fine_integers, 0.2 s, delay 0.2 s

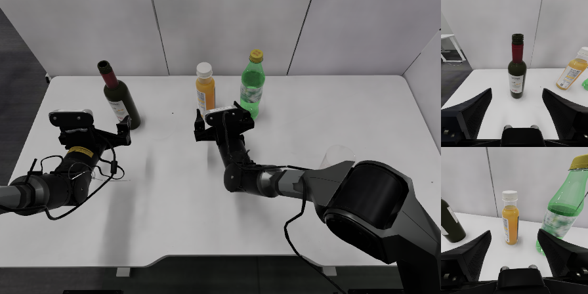R 449 47 127, 94 26 -20, 27 -96 -1, 90. L 396 313 154, 93 1 -37, 0 -100 -2, 99. Camera 22 36 683, 50 0 -87, 1 -100 0
44880,4668,12715,-22883,-3040,-18642,8965,39643,31292,15380,-25916,106,-17501,9900

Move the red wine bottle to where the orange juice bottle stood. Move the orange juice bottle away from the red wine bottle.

46027,5855,12301,-22880,-2964,-18990,8952,41389,30904,15317,-25699,50,-17987,9900
